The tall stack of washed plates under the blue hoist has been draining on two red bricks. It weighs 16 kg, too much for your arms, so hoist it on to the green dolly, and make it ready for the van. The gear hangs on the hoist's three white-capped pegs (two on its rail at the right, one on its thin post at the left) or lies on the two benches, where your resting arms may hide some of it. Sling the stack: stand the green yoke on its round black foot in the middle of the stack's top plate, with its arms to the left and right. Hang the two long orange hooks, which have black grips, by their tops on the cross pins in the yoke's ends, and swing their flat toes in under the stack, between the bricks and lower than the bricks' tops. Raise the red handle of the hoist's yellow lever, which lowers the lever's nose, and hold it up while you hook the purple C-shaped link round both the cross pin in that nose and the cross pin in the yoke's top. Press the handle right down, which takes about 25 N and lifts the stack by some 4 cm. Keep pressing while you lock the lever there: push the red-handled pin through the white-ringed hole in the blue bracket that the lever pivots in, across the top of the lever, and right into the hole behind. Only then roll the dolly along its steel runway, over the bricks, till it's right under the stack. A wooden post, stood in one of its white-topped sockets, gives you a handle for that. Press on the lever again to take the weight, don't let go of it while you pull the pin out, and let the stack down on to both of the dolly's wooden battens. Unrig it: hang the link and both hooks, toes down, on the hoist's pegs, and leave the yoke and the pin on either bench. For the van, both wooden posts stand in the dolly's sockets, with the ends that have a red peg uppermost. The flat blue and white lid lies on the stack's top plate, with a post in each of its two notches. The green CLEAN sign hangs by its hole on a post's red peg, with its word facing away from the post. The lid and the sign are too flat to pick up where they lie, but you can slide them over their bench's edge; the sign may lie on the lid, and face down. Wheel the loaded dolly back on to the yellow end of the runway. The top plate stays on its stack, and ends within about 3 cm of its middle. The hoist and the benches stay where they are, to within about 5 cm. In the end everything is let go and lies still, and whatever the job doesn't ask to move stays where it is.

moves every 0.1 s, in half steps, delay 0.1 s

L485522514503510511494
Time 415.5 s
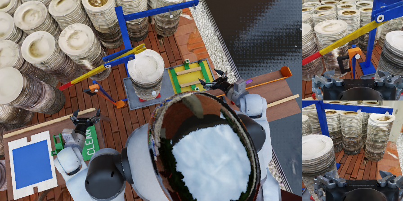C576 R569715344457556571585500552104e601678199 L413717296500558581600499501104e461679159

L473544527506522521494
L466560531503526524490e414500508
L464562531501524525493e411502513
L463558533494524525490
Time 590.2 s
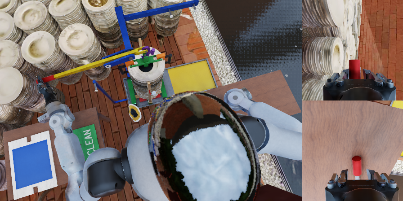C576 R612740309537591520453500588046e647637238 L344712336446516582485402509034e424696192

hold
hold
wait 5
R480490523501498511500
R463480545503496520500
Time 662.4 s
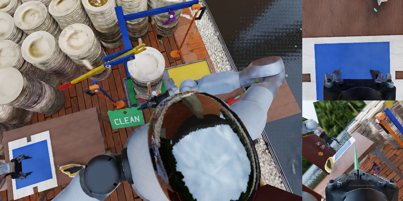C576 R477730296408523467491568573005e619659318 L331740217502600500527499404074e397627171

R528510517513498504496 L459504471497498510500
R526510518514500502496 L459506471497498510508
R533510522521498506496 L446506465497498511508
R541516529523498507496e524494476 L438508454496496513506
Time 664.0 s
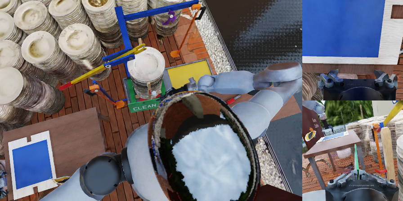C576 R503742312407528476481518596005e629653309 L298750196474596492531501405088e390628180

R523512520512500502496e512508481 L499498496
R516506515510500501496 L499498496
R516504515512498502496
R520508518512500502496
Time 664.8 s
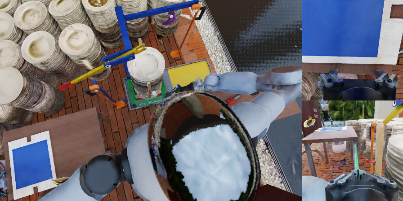C576 R510746317407529479479503598005e632654305 L298750195474596492531500405088e390627181

R510504509506500500496
R509502511506500500496
R505500510
R502498507
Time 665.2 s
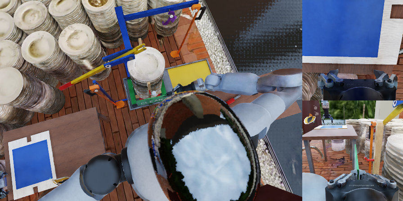C576 R512747318407530480479500598005e633655304 L298750195474596492531500405088e390627181

R499498502
R499496502
R499496502
R499496502
R498496501
hold
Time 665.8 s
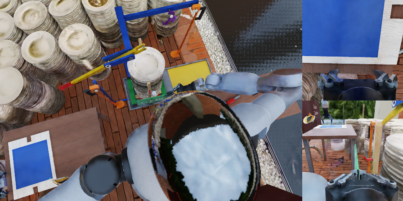C576 R512747319407530481479499598005e633655304 L298750195474596492531500405088e390627181

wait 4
L499502504
L499504510499502502500
L500504508
L504506501
L501506496
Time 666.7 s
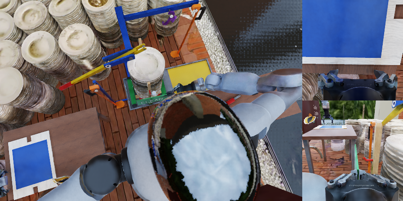C576 R512747319407530481479499598005e633655304 L298750197473596492530501405088e389627181

L501506496
L499506498
L499506496
L500500500
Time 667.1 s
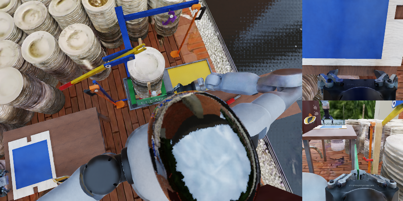C576 R512747319407530481479499598005e633655304 L298751197473596492530501405090e389627182

L500500500
L502498501
L502496499
hold
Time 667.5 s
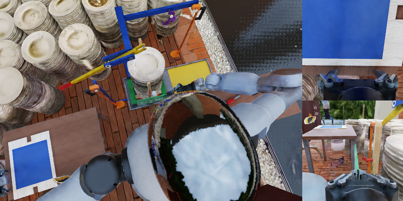C576 R512747319407530481479499598005e633655304 L298751198473596492530501405089e389627182

L500500492
L500500494
L500500494
L499500496
L499500496
hold
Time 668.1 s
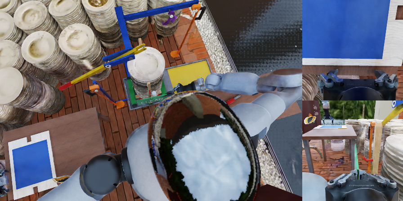C576 R512747319407530481479499598005e633655304 L298751198473596492530501405089e389627181

hold
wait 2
R497498511501500502496 L505500497
R493496523 L507500496
R491498531501498502496 L512500495
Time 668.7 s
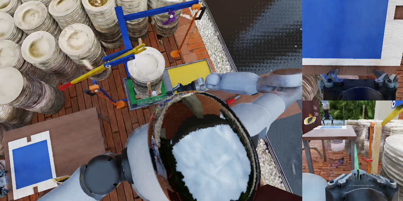C576 R511746321406529481479499598005e632655304 L298751197473596492530500405089e390627181

R491502529 L511500497
R494506525e492522498 L520500502501500496500
R496508522e496522493 L530500511
R497512518 L535500515502500494500
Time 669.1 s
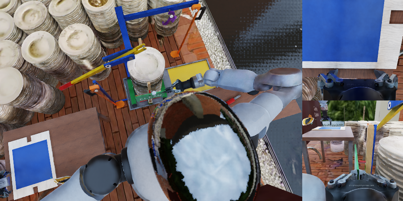C576 R510746326406528480478498598005e630658305 L302751196474596491531500405089e391627178

R497512518 L539502518502500494500
R496510520 L543502517502498494500
R496510522 L550502515504496493500
R497512516e493522494 L559502513504492493500
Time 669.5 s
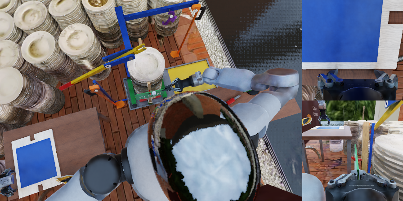C576 R509748329406529480478499598005e629660305 L310751198478597492533499405089e394626175

R499514510e495524488 L563502513504490493500
R501512502 L568502516505488491500
R501508498 L566500516505486491500e530508469
R501504498 L566500518504486493500e531510467
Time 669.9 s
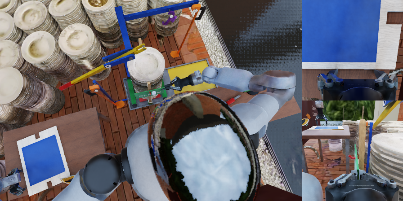C576 R509749331406528480479498598005e628663304 L322751199484598491542499409089e399626169

R501504498 L564500523506486493500
R501504498 L565500528506486493500
R501504498e502514488 L564500523506486493500
Re502514486 L563500525506486493500
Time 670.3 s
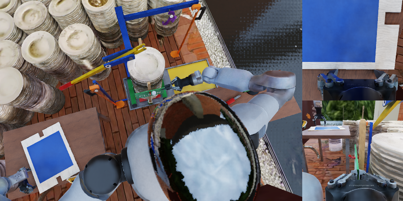C576 R509750330406529480478498598005e628663304 L334751201489599493552499414089e404626164

L563500525506486493500
L562498529506486493500
L562498529506486493500
L561500533506486493500
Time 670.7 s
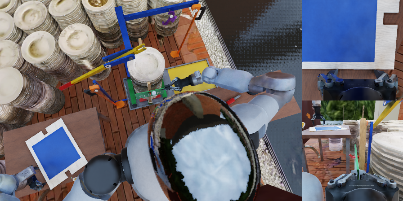C576 R509750330406529480479499598005e629664303 L346751205494600495561499421089e409626161

L561500533506486493500
Re502514486 L562500535506486493500
Re502514486 L563500533506486493500
L562500537506486493500
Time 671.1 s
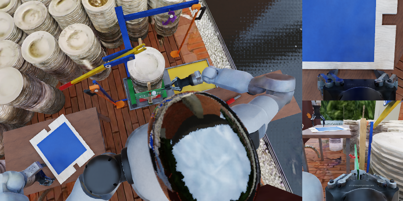C576 R509750330406529480479499598005e629665302 L357751210498600498570499428089e412627158

L560500537506486493500
L559500541508486494500e523518486
L559500539508486494500e524520484
L558500542508484494500
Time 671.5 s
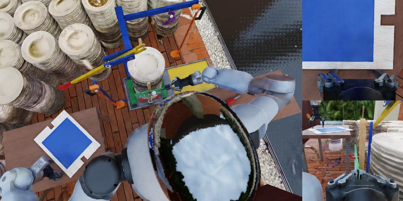C576 R509750330406529480479498598005e629666301 L368751217502600502577499437089e416629156

Re502512488 L558500544507486496500
Re500514485 L555498546507486496500
L555498546508486494500
L535500531506492495500
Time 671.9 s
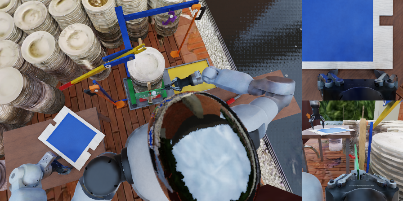C576 R509750330406529480479499598005e629667299 L378751224505600506584499446089e419632154

L527500527505494497500
L527498527504492499500
L526498524505496497500
L521498521503496497500
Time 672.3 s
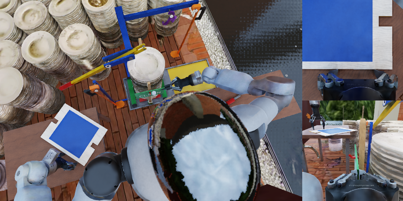C576 R509750330406529480479499598005e629668299 L383751228506599509586500450089e421634153

Re499512489 L517500520502494499500
Re500512487 L521500521
L516498515502498499500
L513498512
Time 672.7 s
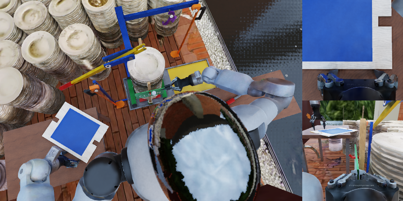C576 R509750330406529480478499598005e629669298 L385751231506599509588499452089e421635153

L511498512502496499500
L514500515
L514500515504498499500
L514498515504498499500
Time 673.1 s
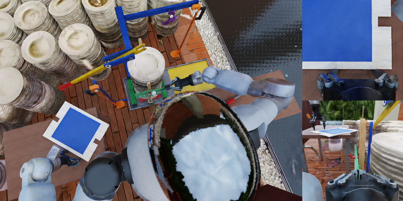C576 R509750330406529480479499598005e629669297 L386751232506599511589500454089e421636153

Re499512489 L513498512
Re499510489 L512498510
L505500506
L503500505
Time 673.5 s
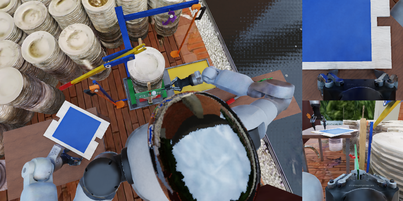C576 R509750330406529480478499598005e629670296 L388751233506599511589500455089e422637153

L503498505
L503498505
L503498503
L501500502
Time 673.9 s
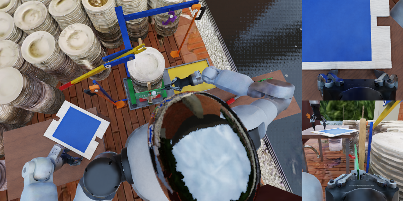C576 R509750330406529480479499598005e629670296 L388751234506599512589500455089e422637153

hold
hold
hold
R500500500500500500523 L496486493
R500500500500500500523 L494474486
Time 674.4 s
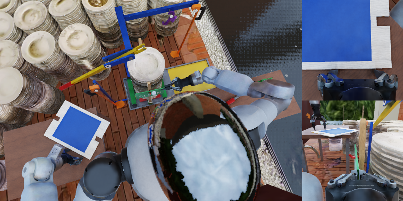C576 R509750330406529480479499598008e629670296 L388750234507599512589500455089e423636152

R500500500500500500519 L490450484
R500502500500500500505 L493432488
L493448494
R528492504 L493450494
